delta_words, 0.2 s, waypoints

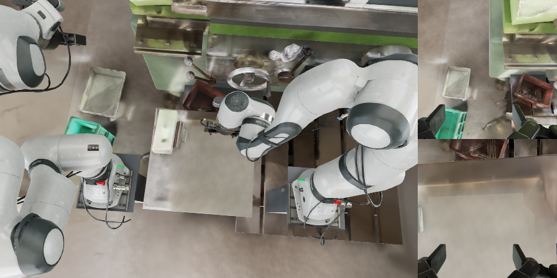R 65 1121 316, -7 100 -1, 99 7 -13, 89. L -434 779 528, 4 88 48, 100 0 -8, 89. Camera 1242, 1 97 26, 100 -1 0

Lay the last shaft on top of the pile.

R right 1 up 4 away 4 tipaway 1 close 1 L open 1
